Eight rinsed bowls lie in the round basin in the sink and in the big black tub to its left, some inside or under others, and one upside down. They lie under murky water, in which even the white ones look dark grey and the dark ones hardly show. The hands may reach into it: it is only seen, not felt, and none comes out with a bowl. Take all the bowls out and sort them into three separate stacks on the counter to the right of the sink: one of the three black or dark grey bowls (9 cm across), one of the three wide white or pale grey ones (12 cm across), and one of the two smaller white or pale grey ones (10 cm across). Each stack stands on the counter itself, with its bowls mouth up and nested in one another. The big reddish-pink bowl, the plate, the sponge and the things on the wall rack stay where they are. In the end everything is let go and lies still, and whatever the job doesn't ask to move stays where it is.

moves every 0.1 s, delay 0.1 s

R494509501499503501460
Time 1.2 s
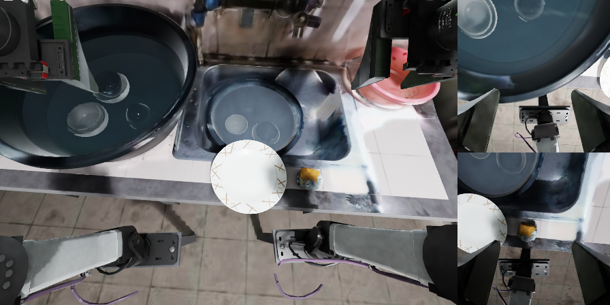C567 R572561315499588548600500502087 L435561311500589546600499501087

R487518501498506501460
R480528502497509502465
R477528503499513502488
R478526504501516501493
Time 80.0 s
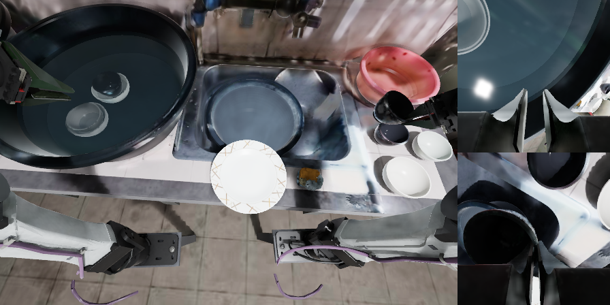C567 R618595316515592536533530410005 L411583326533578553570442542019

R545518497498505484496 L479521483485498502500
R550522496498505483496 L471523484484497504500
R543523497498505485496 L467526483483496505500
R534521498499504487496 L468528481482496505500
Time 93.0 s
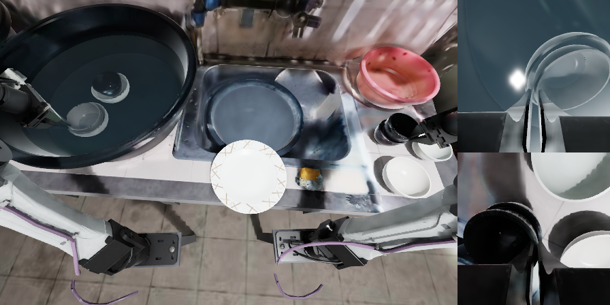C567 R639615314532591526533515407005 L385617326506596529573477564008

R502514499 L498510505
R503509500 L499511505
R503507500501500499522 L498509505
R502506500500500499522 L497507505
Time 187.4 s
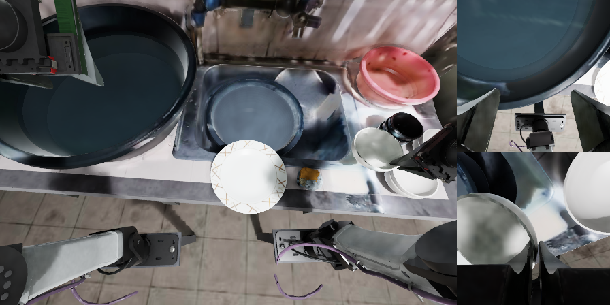C567 R612605292504591541569527433007 L436559314499586551600499504086

R519489489503497503495 L499506490493503500500
R529488486503499503495 L500506492494503499500
R519490490502498503495 L500506493494502499500
R517490491502498503495 L500505494495502499500
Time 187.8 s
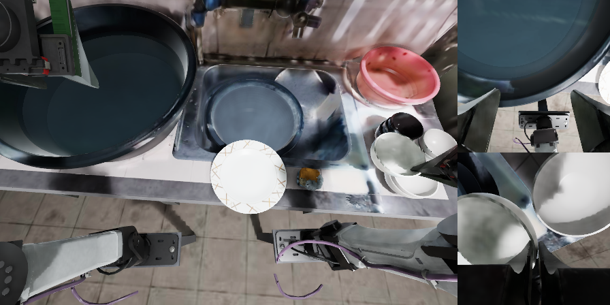C567 R623604287506591541568527431007 L435559313499587550600500502086

R518489490503498504495 L500505494495501499500
R528488486503500504495 L500505493495501499500
R519490490503499504495 L499505493495501499500
R513495492503498504495 L499505493495501499500
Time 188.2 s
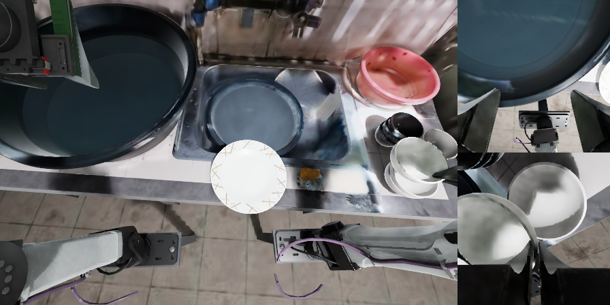C567 R633602283507591541566527430007 L435559313499587550600500502086

R508497494503498505495 L500505493495501499500
R512498493503499504495 L500505493495501499500
R512498494503499504495 L500505494495501499500
R507497496503499504495 L499505493495501499500
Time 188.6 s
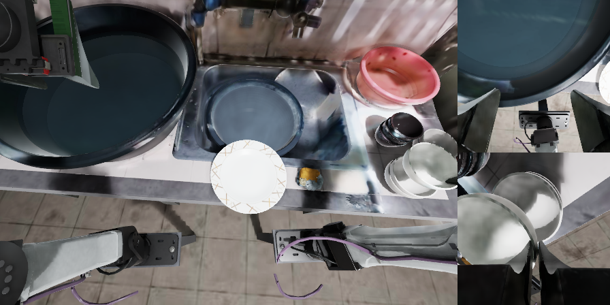C567 R641604279507591541565527429007 L435559313499587550600500502086

R501495500504498504495 L499505493495501499500
R497498501504498504495 L499505493495501499500
R494500502504498504495 L500505493495501499500
R495502502503499504495 L500505493495501499500
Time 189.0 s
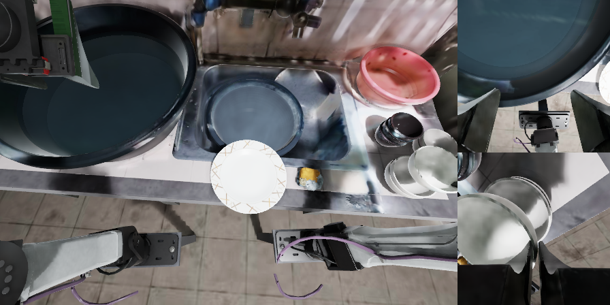C567 R643604279507591541566527429007 L435560313499587550600500502086

R496504502503499504495 L500504495496501499500
R496507502503499504495 L499504496496501499500
R497509501503499504495 L499503496497501499500
R496507501503499504495 L499503496497501499500
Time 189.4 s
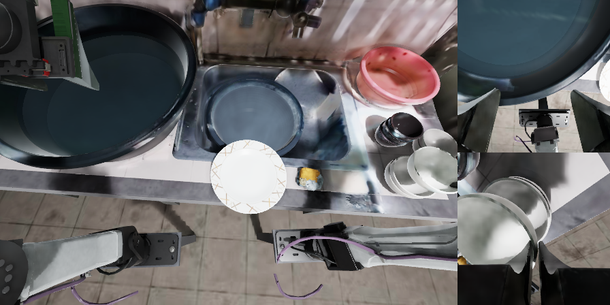C567 R643606278506591541565527429007 L435560313499587549600500502086

R495505502503499503495 L499503496497501499500
R494502503503499503495 L500503496497501499500
R494501503504499503495 L500503496497501499500
R494500503504499503495 L500503496497500499500
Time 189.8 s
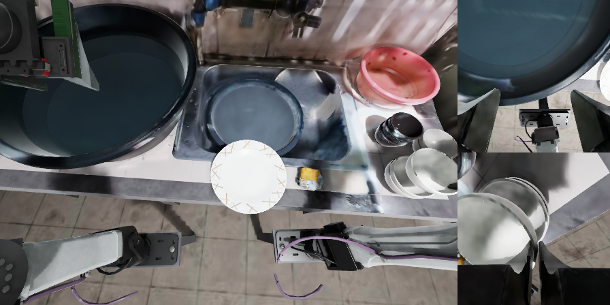C567 R644607278506591541565527429007 L435560313499587549600500501086

R494500503503499503495 L500503496497500499500
R494500503503499503495 L500503496497500499500
R493500503503499503495 L500503496497501499500
R493499503503499503495 L500503496497501499500
R493499503503499503495 L500502496
R493499502503499504495 L499502497
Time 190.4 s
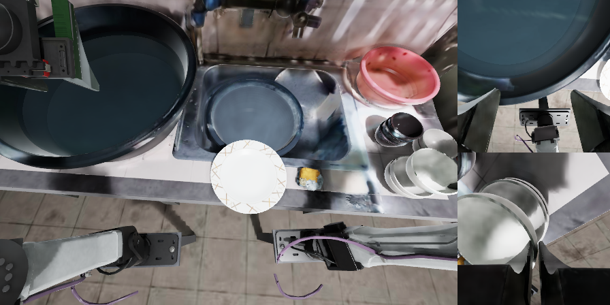C567 R644607278506591541565527429007 L435560312500588548600500501086

R493499503503499504495 L499502497
R493499503503499503495 L499502498
R494499503503499503495 L499502498
R494499503503499503495 L500502498
R493499503503499503495 L500502498
R493499503503499503495 L500502498
R493499503503499504495 L500502498
R493499503503499504495 L500502497
R493499503503499503495 L499501498
R494499503503499503495 L499501498
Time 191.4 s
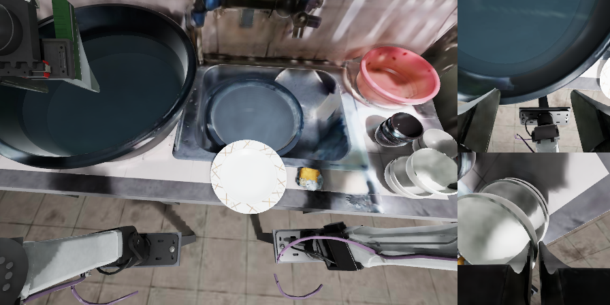C567 R644607278506591541565527429007 L435561312500588547600499501086

R494499503503499503495
R493499503503499504495
R493499503503499503495
R493499503503499503495
R498501503502499502495
R503503504502499501495
R503503504
R502506504
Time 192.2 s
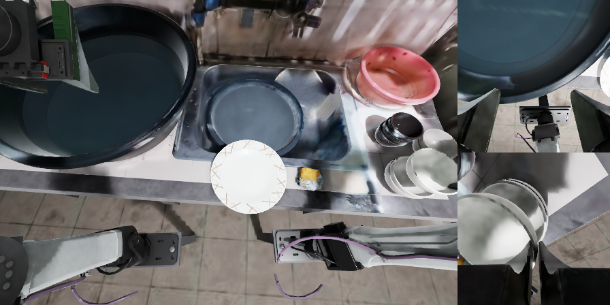C567 R644608278507591541565527429007 L435561312501589546600499500086

R500506505501499502495
R499507505501499503495
R497509504501499504495
R496510503500499504495
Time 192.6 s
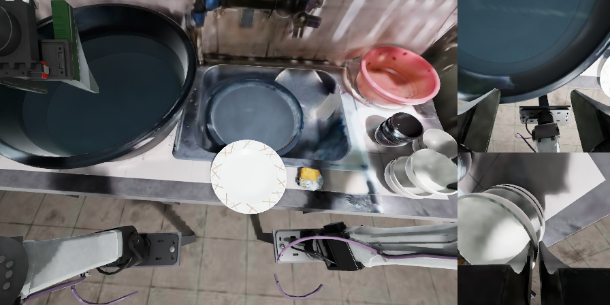C567 R646610279507591541565527429007 L435561311501589546600499500086

R495509502499499503495
R494507502499499503495
R494506501499499503495
R494505500499500503495
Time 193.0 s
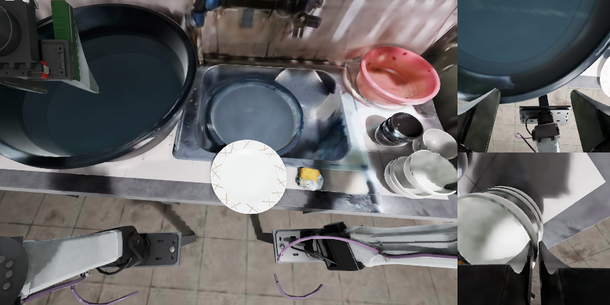C567 R646611279506591541565527429007 L435561311501589546600499500086

R494504500499500503495
R493504500499500504495
R493504501499499504495
R493504501499499504495
R493503501499499504495
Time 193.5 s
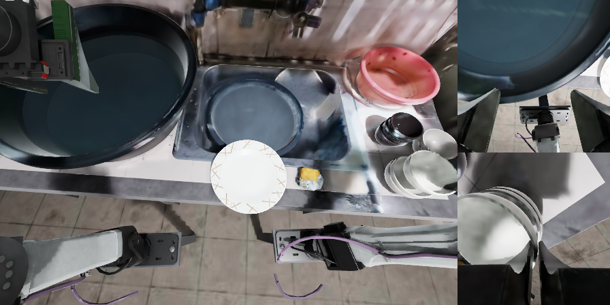C567 R646612279506591541565527429007 L435561311501589546600499500086

R493503500499500503495
R494502500499500503495
R494502500499500503495
R493502500499500503495
R493502501499499503495
R493502501499499503495
R493502501499499503495
R493502501500500503495
R493502501500500503495
R494502501500500503495
R494501501
R494501501
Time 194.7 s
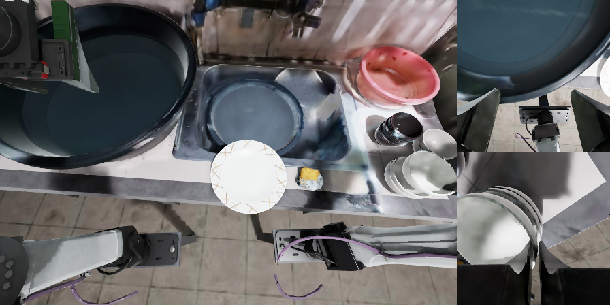C567 R646612278506591541565527429007 L435561311501589546600499500086

R494501501
R495501501
R495501501
R495501501
R496501501
R498503502500499501495
R501505503500499499495
R500508503
R498511503
R497510503
R498508503500500499495
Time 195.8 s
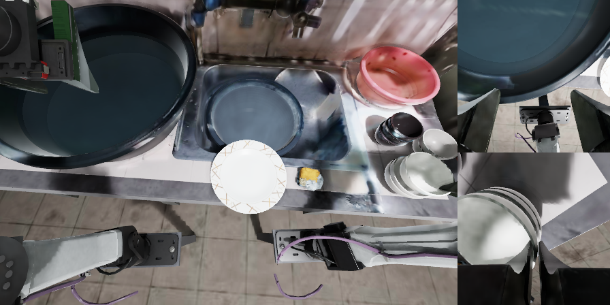C567 R646615278506591541565527429007 L435561311501589546600499500086

R499505502
R501502502
R502498502501500498520
R502498502501500498520
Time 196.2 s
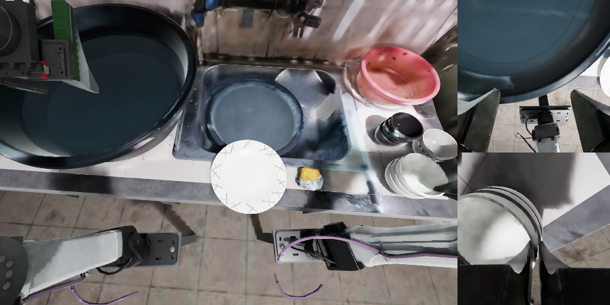C567 R645617279505591540565528429008 L435561311501589546600499500086

R501498502501500499516
R499498502
R498498502
R498498502
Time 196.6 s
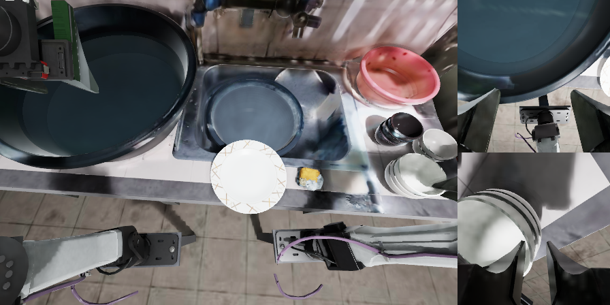C567 R646617279506591541566527429025 L435561311501589546600499500086

R497489498500500502500
R495480495499500503500
R496461496
R496446497499500501500
R494443512497502497500
R489447527495503494500
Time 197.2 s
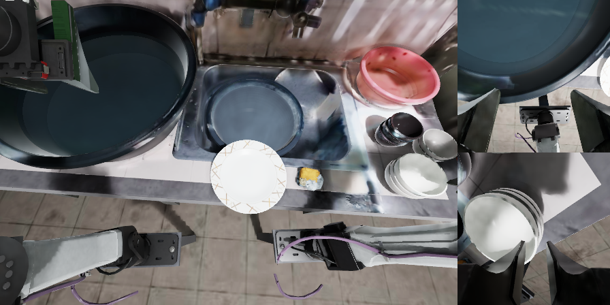C567 R648607279508591541566526429025 L435561311501589546600499500086

R486452542493505491540
R489451551493506488540
R495450550493509485540
R500451547493512483523
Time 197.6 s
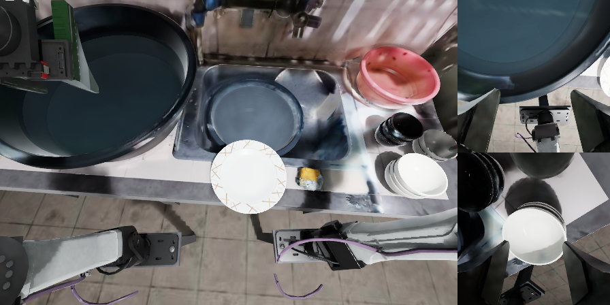C567 R645595295516592537569516429068 L435561311501589546600499500086

R501461535494512486516
R503473525493512490500
R504491508493510496500
R505500498494508499500
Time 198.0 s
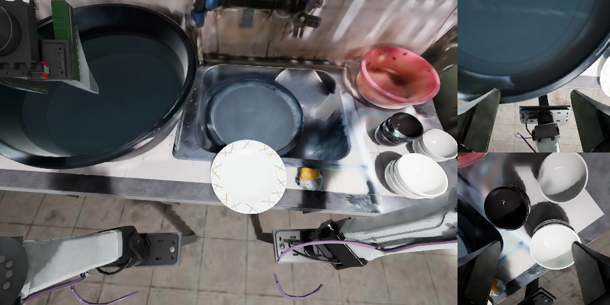C567 R644581311531589534567504426087 L435561311501589546600499500086

R503502492495506500500
R502499494497504499500
R503498495498503499500
R503498496498503499500
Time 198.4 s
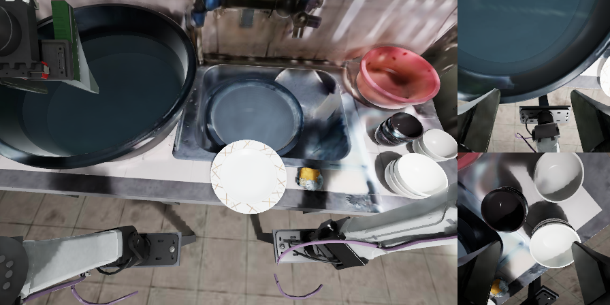C567 R645582310532590530564502423087 L435561311501589546600499500086

R503498496498503499500
R502498496498502499500
R503498496498502499500
R502498496498502499500
R502498497498502499500
R502498497498502499500
R503498496498502499500
R503498496498502499500
R503498496498502499500
R502498497498502498500
R502498497498502499500
